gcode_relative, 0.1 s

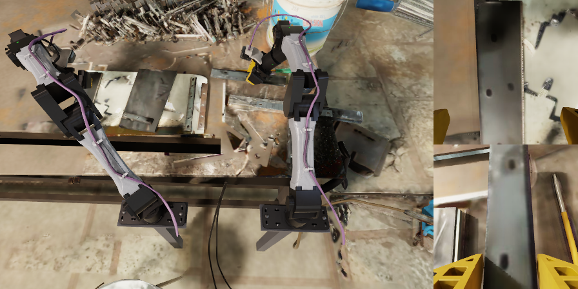R 526 -89 46, 8 61 -79, 99 -16 -2, 41. L 415 537 95, 40 -2 -92, 0 -100 3, 92. Camera -197 25 803, 48 0 -88, 3 -100 1

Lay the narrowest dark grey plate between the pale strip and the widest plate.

T1 G91 G1 X0.0 Y-0.1 Z-1.1 A-0.1 B0.2 C0.0 S0.0
T2 G91 G1 X0.0 Y0.0 Z0.0 A0.0 B0.0 C0.0 S92.6
